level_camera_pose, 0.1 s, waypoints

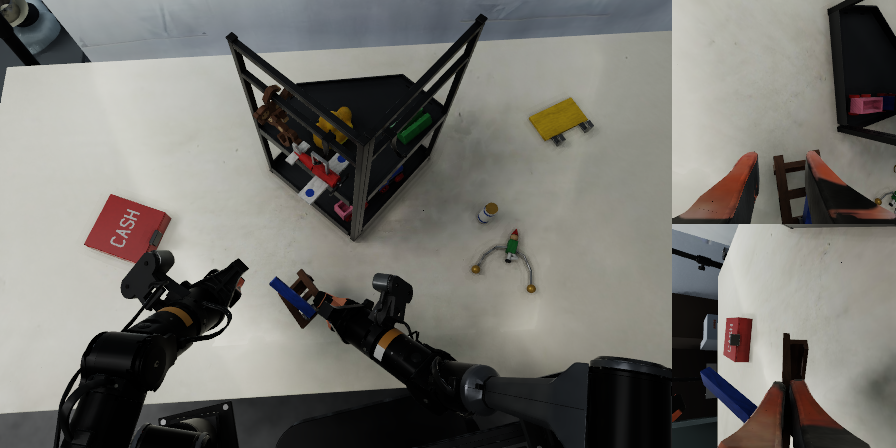R -26 769 126, -69 46 56, 50 86 -10, 6. L -166 703 134, 23 84 50, 67 -51 54, 29. Camera 874, -1 95 31, 100 1 0
R494692282431546556550586490006 L458676283523584550567449554029

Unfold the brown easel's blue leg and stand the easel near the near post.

R495693282432551553551584484000 L457681286521582553568449553029
